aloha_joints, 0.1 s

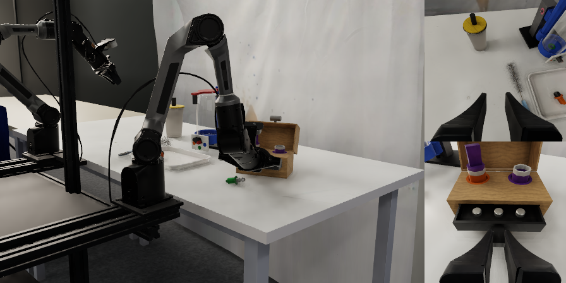R joints -41 111 -24 -66 -58 8, 331 -320 42, 78 39 -49, 45 -90 0, 14. L joints -7 48 -46 -1 49 2, 245 278 248, 67 -4 -74, -9 -100 -3, 25. Camera -523 -1103 349, 65 73 -20, 75 -66 0
[-0.126, 0.844, -0.799, -0.026, 0.863, 0.028, 0.25, -0.710, 1.938, -0.420, -1.144, -1.008, 0.148, 0.14]

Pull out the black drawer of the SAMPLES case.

[-0.126, 0.844, -0.799, -0.026, 0.863, 0.028, 0.26, -0.731, 1.924, -0.408, -1.168, -1.000, 0.152, 0.00]
